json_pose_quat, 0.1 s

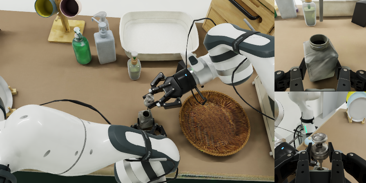R 368 -49 177, -44 84 -32, 88 47 1, 36. L 361 -48 29, 91 5 -41, 5 -100 -1, 55. Camera -3 1 851, 52 -1 -86, 4 -100 4
{"right": {"position": [0.368, -0.049, 0.177], "rotation": [0.500, -0.416, -0.696, -0.303], "gripper": 0.036}, "left": {"position": [0.361, -0.048, 0.029], "rotation": [0.018, -0.840, -0.019, -0.542], "gripper": 0.055}}

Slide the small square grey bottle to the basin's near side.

{"right": {"position": [0.367, -0.049, 0.173], "rotation": [0.500, -0.416, -0.697, -0.302], "gripper": 0.000}, "left": {"gripper": 0.014}}
